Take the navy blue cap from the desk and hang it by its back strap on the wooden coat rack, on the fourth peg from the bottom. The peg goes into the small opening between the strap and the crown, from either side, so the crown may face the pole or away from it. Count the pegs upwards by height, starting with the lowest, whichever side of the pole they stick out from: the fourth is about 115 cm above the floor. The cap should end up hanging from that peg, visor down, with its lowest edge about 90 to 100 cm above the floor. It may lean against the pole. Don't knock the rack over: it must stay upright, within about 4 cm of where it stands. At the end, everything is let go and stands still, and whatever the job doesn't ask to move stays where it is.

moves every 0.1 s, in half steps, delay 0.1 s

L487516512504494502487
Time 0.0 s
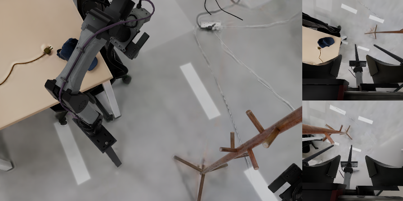C569 R604728261536587534569500428087 L479729390532588535571502430087

L477532525511488504487
L463548538516482505491
L452540549526478505500
L448532560534476502500
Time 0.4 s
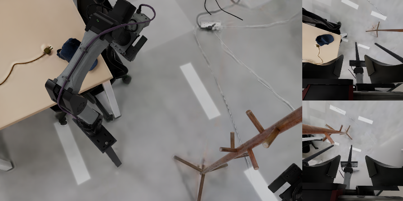C569 R604728261536587534569500428087 L475740392525590535575505434074

L464512552533482500500
L464516555531484501500
L462522556532482503500
L449536559532480506500
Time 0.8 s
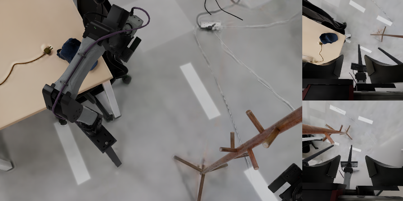C569 R604728261536587534569500428087 L469748397519587545580512441074

L461518547528484504500
L462514552530484503500
L460518556532484503500
L448534557532482506500
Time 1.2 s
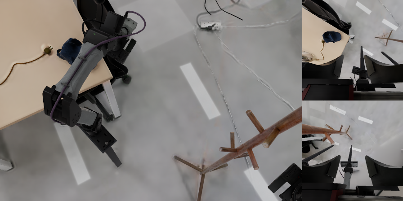C569 R604728261536587534569500428087 L463757402513585551584518449074

L459516549528486504500
L460512553531486504500
L456512558534484505500
L446528558533482507500
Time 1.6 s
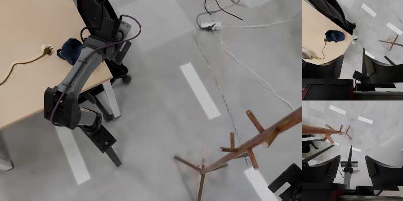C569 R604728261536587534569500428087 L456766406506582557587524457074

L458514550528486507500
L458510554529486505500
L455514560532484506500
L443532561530482507500
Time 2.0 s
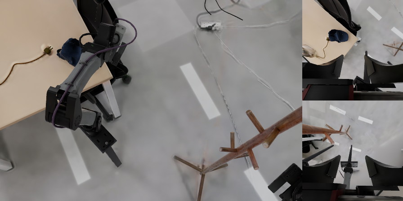C569 R604728261536587534569500428087 L450774410499577563589529465074

L455520550526486508500
L456518558526486508500
L454522562529484508500
L442536566527480509500
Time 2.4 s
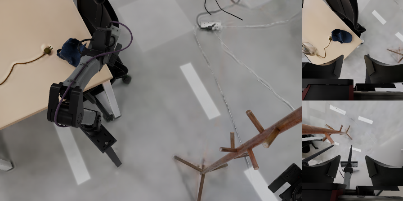C569 R604728261536587534569500428087 L444781415493573568590534474074

L453526554522484509500
L454518558526486508500
L450516563530486510500
L441532565528482511500
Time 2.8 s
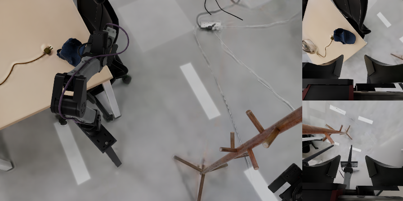C569 R604728261536587534569500428087 L437790420485569571591538482074

L452520552524486509500
L451516555527486509500
L447514556530484510500
L436532558528482511500
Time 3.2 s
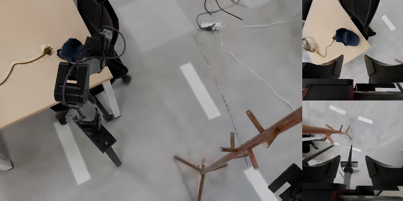C569 R604728261536587534569500428087 L431799425479564574591541490074

L448522544522486509500
L448518544524486509500
L449516549527486509500
L441536548526484511500
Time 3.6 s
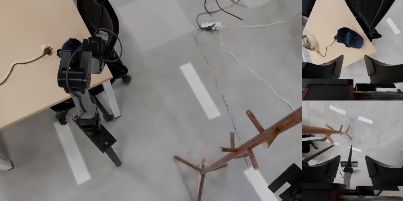C569 R604728261536587534569500428087 L424807429472560575590544498074

L449526536522488509500
L453522538522490509500
L457514543524490509500
L457526540522490509500
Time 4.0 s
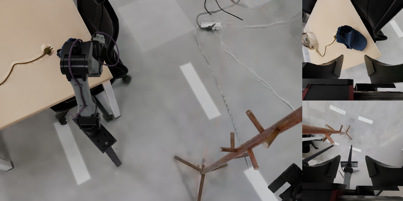C569 R604728261536587534569500428087 L419818431468558575589546503074

L459522542520492507500
L465496547523492507500
L470486550523494507500
L477488545520496507500
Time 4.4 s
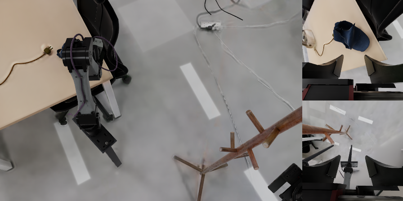C569 R604728261536587534569500428087 L415825432465556575588546506074

L476496538516496505500
L477500530514496505500
L479498529514496505500
L480496530514498505500
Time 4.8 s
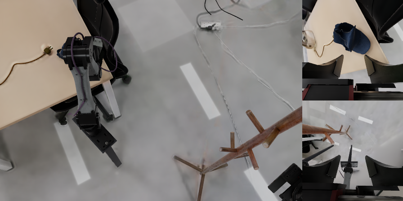C569 R604728261536587534569500428087 L414827434464554576588547508074

L480496530512498506500
L480496530511498504500
L483492528511498504500
L485488524511498504500
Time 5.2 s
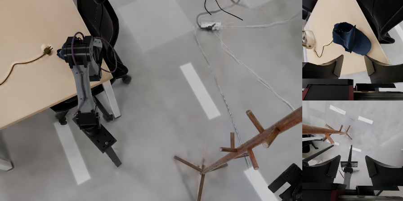C569 R604728261536587534569500428087 L413829435464554576588547509074

L487486522511498504500
L489486521511498504500
L487486520510498503500
L487488520510498503500
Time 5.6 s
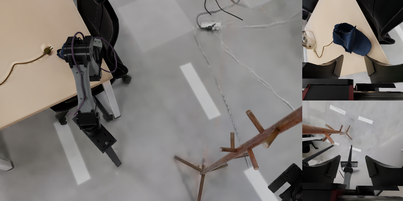C569 R604728261536587534569500428087 L413829436464553577588548509074

L488488517508498504500
L491492512507498502500
L496494505
L497498502
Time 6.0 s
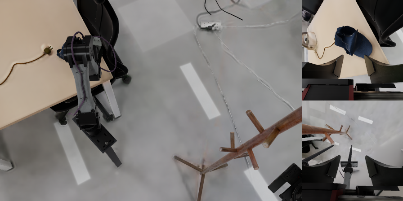C569 R604728261536587534569500428087 L412828438463549579587548511074

hold
hold
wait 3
L485514504
L473526511499498498500
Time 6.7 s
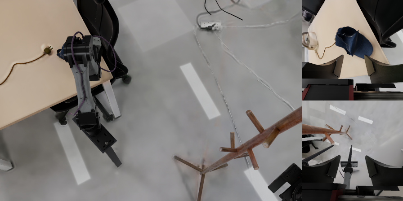C569 R604728261536587534569500428087 L411828438462549579587548512074

L468534517
L476532521
L493520520503506498500
L500516523503508498500
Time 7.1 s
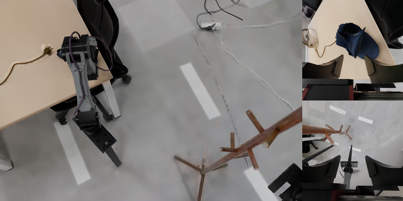C569 R604728261536587534569500428087 L404833440457549576585549516074

L503514523502508496500
L504512525502508496500
L504512522502508496500
L508514514499510496500
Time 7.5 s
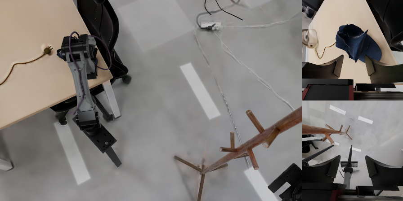C569 R604728261536587534569500428087 L402834443457547577585550518074

L510516513498510494500
L508514514499510496500
L508516517499510496500
L510516510496510495500
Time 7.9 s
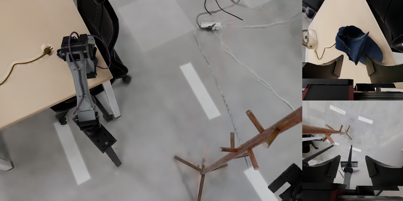C569 R604728261536587534569500428087 L401836445457547577585550517074

L512512506496508495500
L515508503496508495500
L515508503496508495500
L515510503496508495500
L514510502496508495500
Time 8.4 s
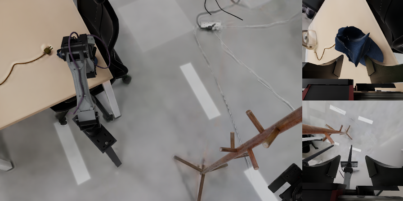C569 R604728261536587534569500428087 L401836445457547577585549517074

L514510502496508495500
L512510499496506495500
L508508497496504498500
L505506496
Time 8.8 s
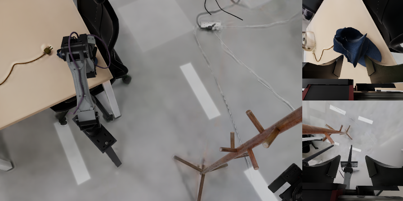C569 R604728261536587534569500428087 L402837446460548578587548514074

L502504496
L502502496
hold
hold
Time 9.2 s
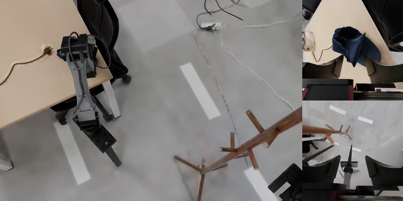C569 R604728261536587534569500428087 L403837446461549578587548514074

L500502497500500500460
L502500499500500500460
L502500499500500500460
L500502497500500500460
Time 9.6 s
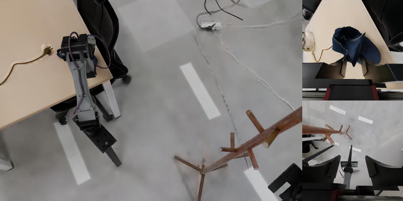C569 R604728261536587534569500428087 L403837446461549578587548514044

L500502497500500500460
L500502497500500500462
L500502497500500500463
L500502497499500498463
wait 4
L501488494
L504474492
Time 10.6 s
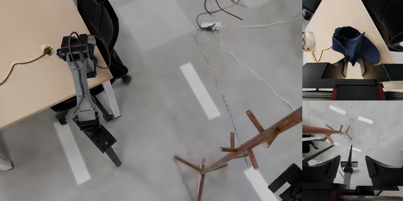C569 R604728261536587534569500428087 L403837446461549578587548513038

L512448486498502501490
L519420485
L539392483498510504490
L554362489503514508490
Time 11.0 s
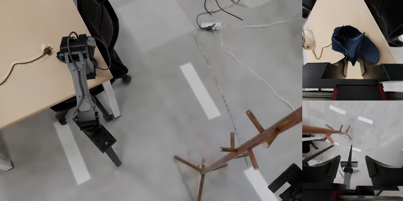C569 R604728261536587534569500428087 L405834438462555575587548509037

L576352487507522512490
L587360482505526516490
L593382467501528517490
L593398457497530520490
